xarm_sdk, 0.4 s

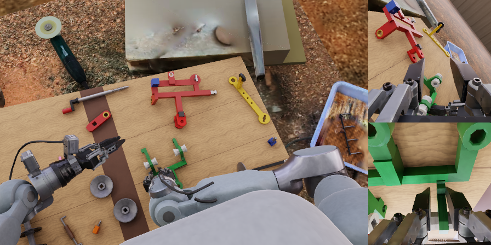R 319 24 145, 50 3 -87, -7 100 0, 19. L 405 88 293, 27 -93 -26, -62 -37 69, 31. Camera 101 9 1213, 30 -11 -95, -35 -94 0
right.set_servo_cartesian([319.4, 23.8, 145.2, -179.8, 29.9, -176.1])
right.set_gripper_position(163)
left.set_servo_cartesian([405.3, 88.1, 292.7, 110.3, -42.4, 2.0])
left.set_gripper_position(257)

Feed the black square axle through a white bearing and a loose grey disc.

right.set_servo_cartesian([289.4, -3.2, 179.0, -173.7, 24.9, -164.1])
right.set_gripper_position(170)
left.set_servo_cartesian([301.6, 130.5, 233.5, 138.2, -55.3, -15.9])
left.set_gripper_position(546)
